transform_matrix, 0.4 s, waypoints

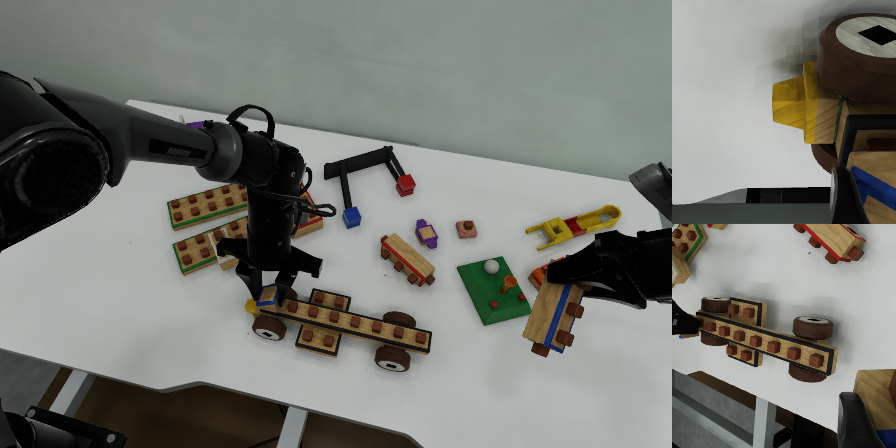R 289 -233 225, 14 63 -77, 9 -78 -62, 31. L 261 127 87, -33 2 -94, -4 -100 -1, 31. Camera 21 -22 643, 56 12 -82, 21 -98 0
right matrix: 0.987 0.086 0.138 0.289 -0.020 -0.778 0.628 -0.233 0.162 -0.622 -0.766 0.225; gripper: 0.031
left matrix: 0.943 -0.035 -0.332 0.261 -0.031 -0.999 0.019 0.127 -0.333 -0.008 -0.943 0.087; gripper: 0.031

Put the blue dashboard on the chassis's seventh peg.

right matrix: 0.987 0.086 0.138 0.289 -0.020 -0.779 0.627 -0.233 0.161 -0.622 -0.767 0.225; gripper: 0.000
left matrix: 0.945 -0.035 -0.326 0.263 -0.032 -0.999 0.015 0.126 -0.326 -0.003 -0.945 0.086; gripper: 0.000
